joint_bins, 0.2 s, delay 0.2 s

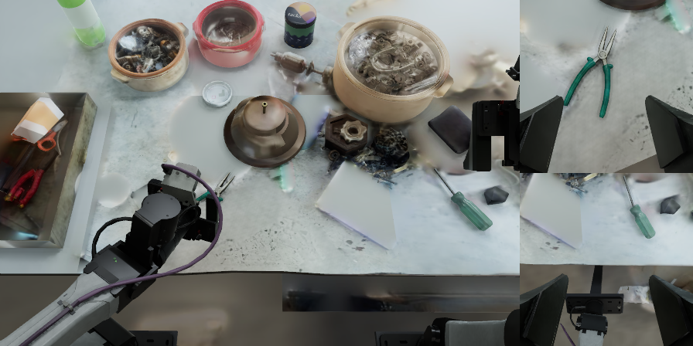R joints -10 87 111 -87 -4 -10, 280 -354 306, 45 0 -89, 1 -100 1, 87. L joints -34 59 28 -1 -12 -11, 274 162 113, 80 -28 -53, -30 -95 6, 86. Camera -5 17 862, 43 2 -90, 0 -100 -2

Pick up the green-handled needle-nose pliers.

128 128 128 128 128 128 255 128 128 129 127 128 128 255
